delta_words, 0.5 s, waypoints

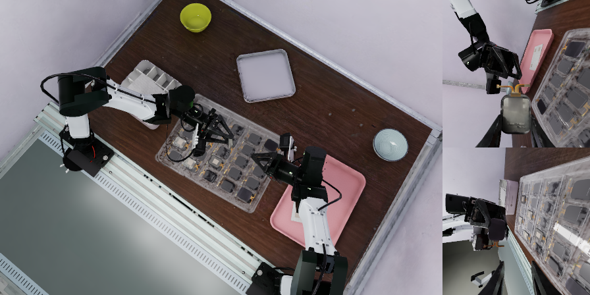R 108 1028 265, -78 38 49, 39 92 -10, 33. L 21 1024 329, 85 17 -51, -29 94 -17, 33. Camera 1175, 0 96 28, 100 0 0

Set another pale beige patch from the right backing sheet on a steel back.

R right 83 down 42 near 81 tipnear 10 ccw 2 tipright 38 close 1 L right 18 down 42 near 9 tipnear 16 ccw 21 tipleft 31 close 11
